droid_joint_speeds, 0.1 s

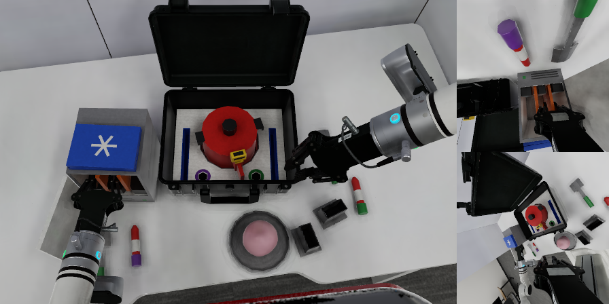R joints 28 79 -108 -82 102 72 49, 330 -108 253, 3 70 -71, -50 -61 -62, 21. L joints 13 -128 100 62 18 22 166, 409 234 105, 93 -9 -34, 13 99 7, 22. Camera 107 26 827, 42 -5 -91, -11 -99 0

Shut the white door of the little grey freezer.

[0.00, 0.00, 0.00, 0.00, 0.00, 0.00, 0.00, 0.64, 0.44, 0.09, 0.27, 0.42, 0.05, -0.06, -0.07, 0.64]
